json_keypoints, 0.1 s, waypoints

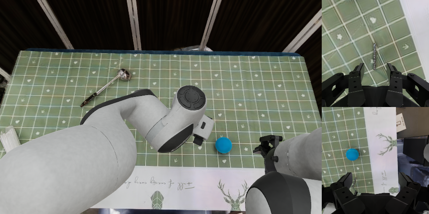R 335 -255 306, 0 2 -100, -100 1 0, 85. L 466 -62 88, -1 0 -100, -94 33 1, 42. Camera 261 -10 858, 37 3 -93, 11 -99 1
{"right": {"points": [334.8, -256.9, 425.5, 387.2, -255.1, 305.5, 282.2, -253.9, 305.6]}, "left": {"points": [466.8, -61.8, 207.6, 436.6, -51.7, 87.9, 495.2, -72.3, 87.4]}}

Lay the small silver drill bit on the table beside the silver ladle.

{"left": {"points": [467.9, -63.3, 200.1, 438.2, -53.1, 80.2, 496.9, -73.7, 80.1]}}
